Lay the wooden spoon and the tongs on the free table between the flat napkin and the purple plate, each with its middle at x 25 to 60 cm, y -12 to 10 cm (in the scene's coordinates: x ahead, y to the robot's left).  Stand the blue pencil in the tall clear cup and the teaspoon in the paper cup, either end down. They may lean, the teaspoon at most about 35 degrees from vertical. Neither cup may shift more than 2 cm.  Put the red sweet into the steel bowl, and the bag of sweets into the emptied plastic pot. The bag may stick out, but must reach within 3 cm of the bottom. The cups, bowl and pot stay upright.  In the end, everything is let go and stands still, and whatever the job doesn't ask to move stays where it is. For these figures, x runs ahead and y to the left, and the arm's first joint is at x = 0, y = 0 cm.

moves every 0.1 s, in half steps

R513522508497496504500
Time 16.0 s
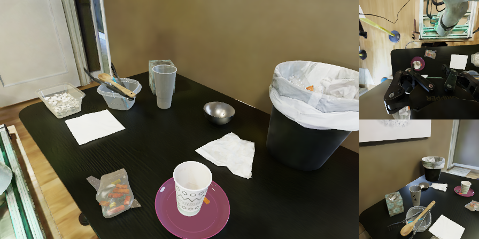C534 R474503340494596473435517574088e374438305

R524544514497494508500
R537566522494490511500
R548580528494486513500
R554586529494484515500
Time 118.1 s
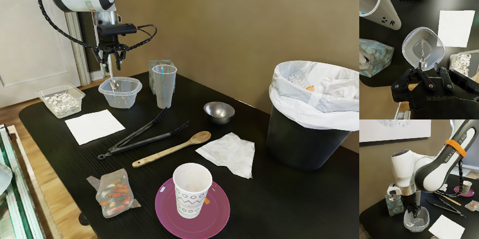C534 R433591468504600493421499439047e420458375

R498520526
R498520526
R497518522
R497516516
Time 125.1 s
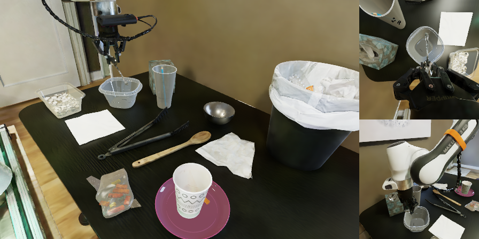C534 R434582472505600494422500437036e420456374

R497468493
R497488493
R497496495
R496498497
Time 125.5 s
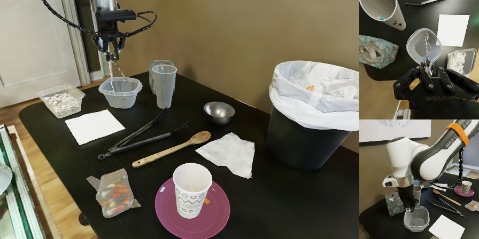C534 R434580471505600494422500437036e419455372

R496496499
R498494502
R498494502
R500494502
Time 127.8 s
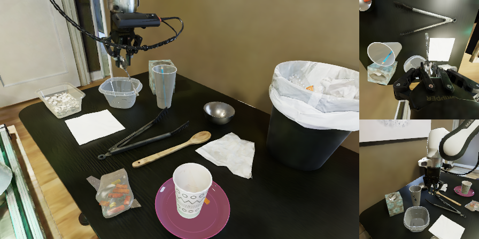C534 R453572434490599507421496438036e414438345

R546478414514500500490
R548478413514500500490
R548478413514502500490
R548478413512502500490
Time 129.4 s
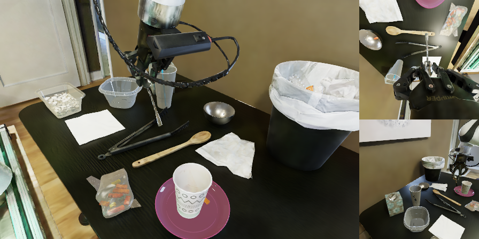C534 R480564383477593528420499440036e405433326

R550488417511502506490
R554486417511502506490
R557486420511502506490
R559488420509502506490
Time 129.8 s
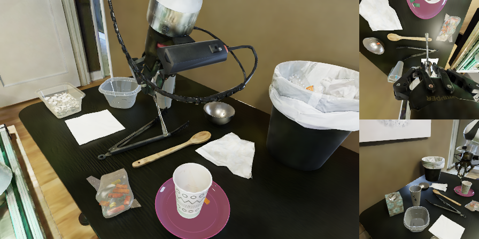C534 R485562370475591534419500441036e406433323

R562494419509502508490
R564498417509500508490
R567504413509500509490
R567506413507500509490
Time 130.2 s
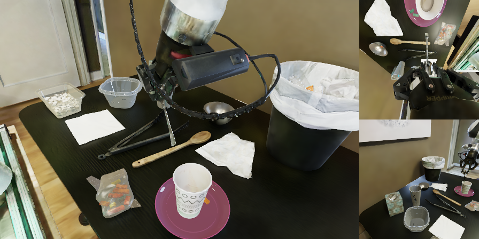C534 R491560358473588540419501442036e410434322

R555510436503500507490
R552514442503500507490
R547514449501498506490
R544514450503498507490
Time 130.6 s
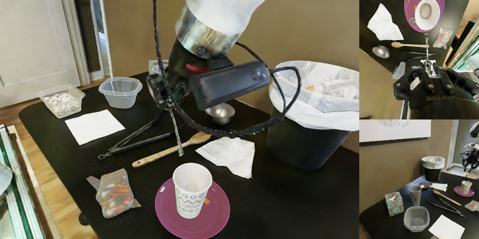C534 R495560351471586542418501442036e415435321

R542514454501500506490
R539514458
R534514463499500504490
R531514469
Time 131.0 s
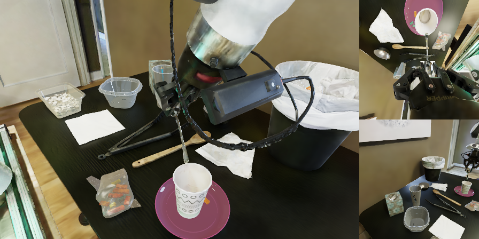C534 R499561345470585544418501442036e419436321

R529514470499500504490
R529512472
R529512470501500504490
R529512470
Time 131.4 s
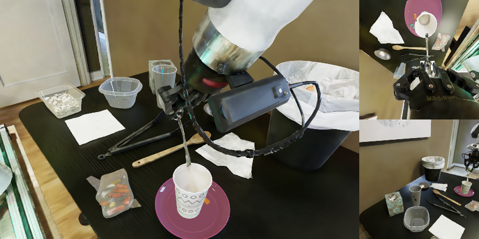C534 R501561343469584545419501442036e422437321

R526512474
R523512481
R518512487
R518510489
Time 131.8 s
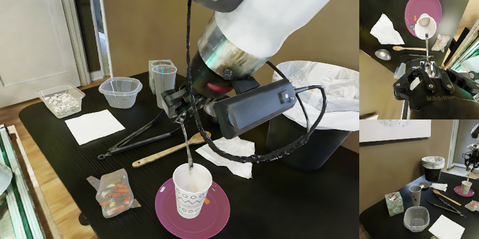C534 R502562341469584545419501442036e424437321

R516510490
R511508492
R505504495
hold
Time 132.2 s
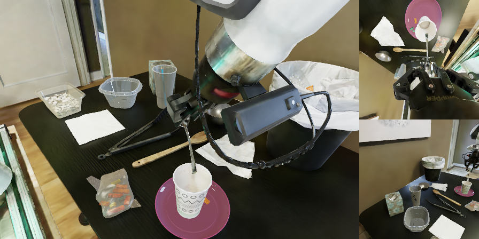C534 R504563340468584545418500442036e426438321

hold
R498496502
R498496502
R496496501
R496498501
R496498501
R496498501
R496498501
R496498501
R498524500
R500550498
R502578498
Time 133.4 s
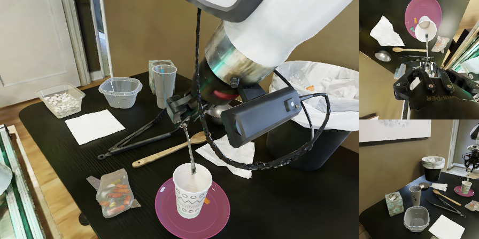C534 R504564340468583545419500442036e428439322

R507604495
R509616495
R511614496
R511594498
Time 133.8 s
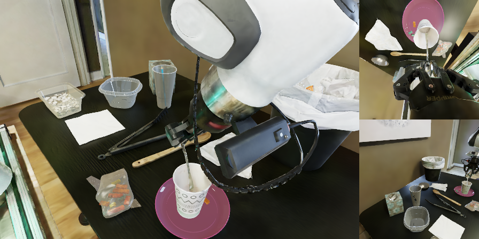C534 R503576339468583545419500442036e434442323

R512578498
R514564498
R516556499
R516550499
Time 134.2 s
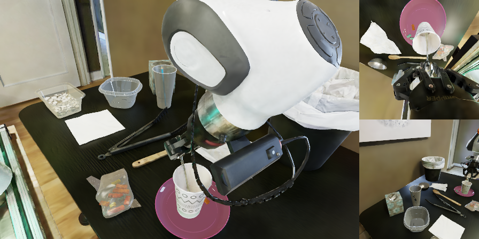C534 R503585339467583545419499442036e440445324

R516546499e534522487
R517542497e533520485
R517538497
R515538492
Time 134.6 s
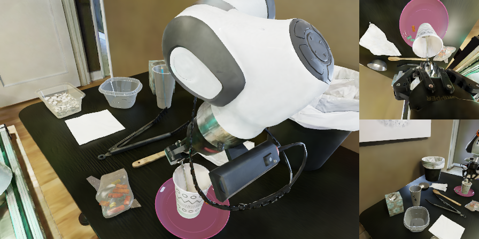C534 R503588340468583545419500442036e442447323

R513538494
R513534496
R512528498
R514524498e520514487
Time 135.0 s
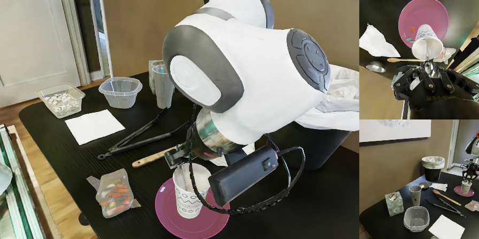C534 R503591340467583545419499442036e444448323

R515520496e518512487
R515518496
R509516493
R505512495
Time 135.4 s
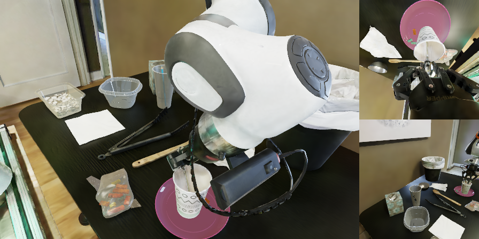C534 R505592339469583546418501443036e445448322

R503508496
hold
hold
hold
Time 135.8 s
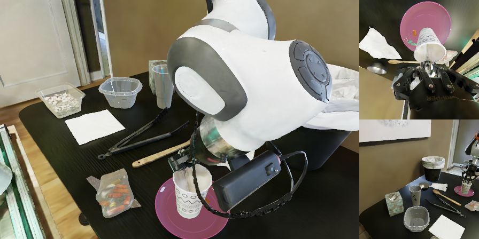C534 R505594339468584545419500442036e446449321

hold
R498496500
R498496500
R498496502
R498496502
R498496502
R498496502
R498496502500500502518
R498496502500500502518
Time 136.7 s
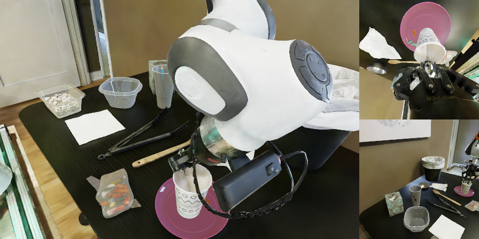C534 R505594339468584544419500442040e446449321

R498496502500500502518
R498496502500502502511
R498496502
hold
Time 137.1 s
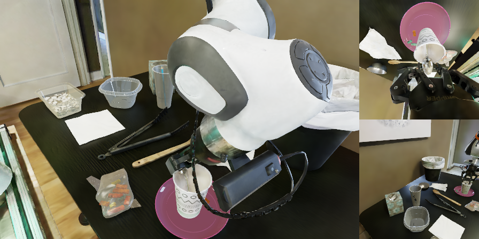C534 R505594339468584544418500442054e446449321

hold
hold
hold
hold
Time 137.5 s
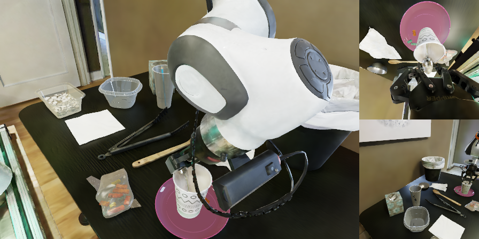C534 R505593339468584545418499442054e446449321

hold
hold
R506480489
R514460478
R523428467494500497500
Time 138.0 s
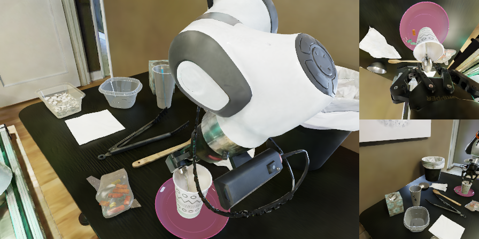C534 R505592339467583544419499442054e445449321

R529402460491502494500
R504408460483504491534
R473424463480504489534
R438462470479504491530
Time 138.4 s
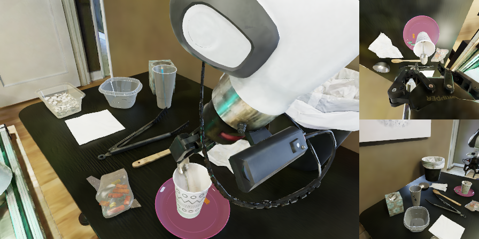C534 R507578332470588538418497443072e436443320

R413494476479504491521
R403516476479506491511
R400526478480506489500
R402532480480506489500
